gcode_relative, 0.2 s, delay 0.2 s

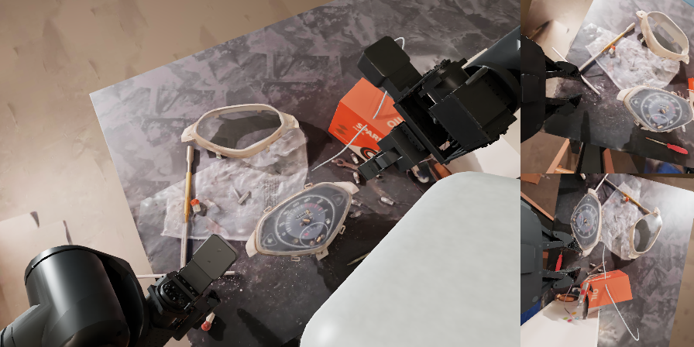R 272 -206 162, 13 2 -99, 16 -99 0, 34. L 237 158 54, 13 -22 -97, -94 -33 -5, 31. Camera 167 76 772, 28 -15 -95, -47 -88 0

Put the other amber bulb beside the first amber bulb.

T1 G91 G1 X0.0 Y0.0 Z0.0 A0.0 B0.0 C0.0 S34.4
T2 G91 G1 X45.5 Y-13.9 Z-2.1 A7.1 B-1.3 C-10.0 S38.1
